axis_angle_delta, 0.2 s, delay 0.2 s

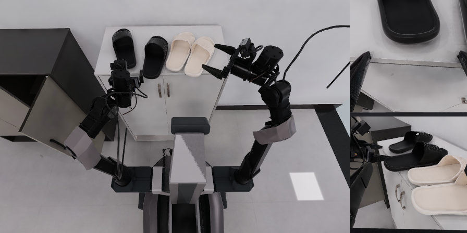R 303 -84 633, 48 87 6, 87 -48 0, 106. L 351 248 492, 95 10 -31, 10 -100 -1, 105. Camera -166 48 1080, 46 0 -89, -1 -100 0

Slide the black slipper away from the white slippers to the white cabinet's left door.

left position: 1.1 -0.1 0.1; rotation: -0.03 -0.01 1.00 1.5; gripper: 9.9
